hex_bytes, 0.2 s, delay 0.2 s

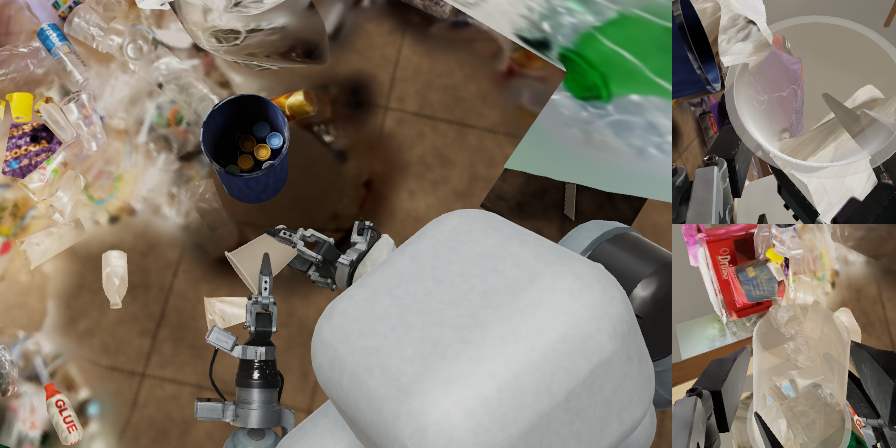R -90 1216 370, -82 39 42, 27 91 -33, 64. L -109 1214 346, 4 -23 97, 20 -95 -24, 66. Camera 1484, 0 95 31, 100 0 0

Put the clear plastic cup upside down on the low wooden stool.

8008008008008008007428008008008008008005FE
